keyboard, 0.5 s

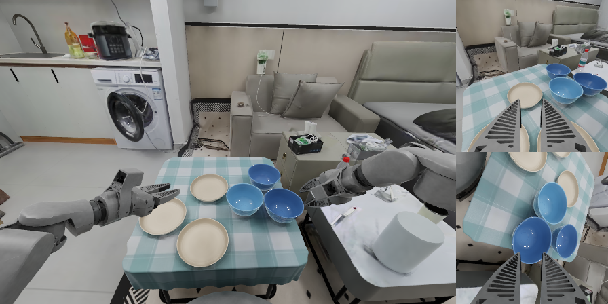R 296 501 474, -22 84 50, -34 -54 77, 40. L -190 469 472, 46 46 76, 86 0 -51, 40. Base. Camera 713, 1 55 84, 100 -2 0

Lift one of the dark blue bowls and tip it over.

R> d13 f69 s2 k6 q6 l3 x8 L> d20 r25 w17 k12 q3 l21 z40
